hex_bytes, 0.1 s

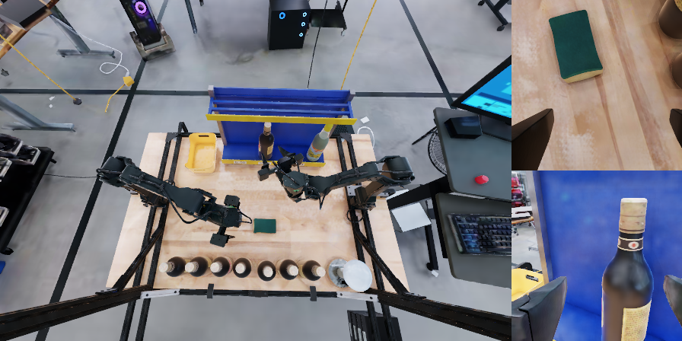R 60 686 386, -42 6 91, 91 -2 42, 67. L -77 794 127, 46 88 -12, -26 1 -96, 79. Camera 929, 0 91 41, 100 0 0

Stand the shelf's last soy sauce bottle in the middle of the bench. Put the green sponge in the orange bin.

8128178227E980B80B24B8BE7AA8B9845717763013
